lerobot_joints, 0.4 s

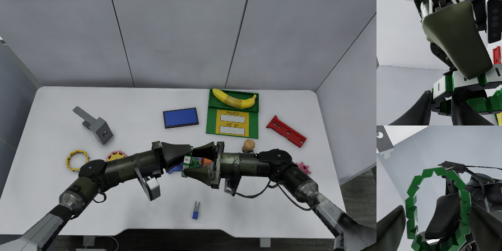R joints 26 89 -52 -86 -57 -96, 254 17 290, 9 97 -21, -91 17 39, 62. L joints -18 77 -41 70 -56 32, 268 29 320, 34 -94 -7, -12 3 -99, 20. Camera 17 27 952, 46 0 -89, 3 -100 2
{"right_j1.pos": 25.8, "right_j2.pos": 88.9, "right_j3.pos": -52.5, "right_j4.pos": -86.2, "right_j5.pos": -57.3, "right_j6.pos": -95.9, "right_grip.pos": 63, "left_j1.pos": -18.4, "left_j2.pos": 77.1, "left_j3.pos": -41.0, "left_j4.pos": 69.9, "left_j5.pos": -56.2, "left_j6.pos": 32.2, "left_grip.pos": 20}

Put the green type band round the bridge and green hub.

{"right_j1.pos": 25.8, "right_j2.pos": 88.9, "right_j3.pos": -52.5, "right_j4.pos": -86.2, "right_j5.pos": -57.3, "right_j6.pos": -95.9, "right_grip.pos": 61, "left_j1.pos": -17.1, "left_j2.pos": 76.7, "left_j3.pos": -40.4, "left_j4.pos": 70.4, "left_j5.pos": -57.1, "left_j6.pos": 32.1, "left_grip.pos": 21}
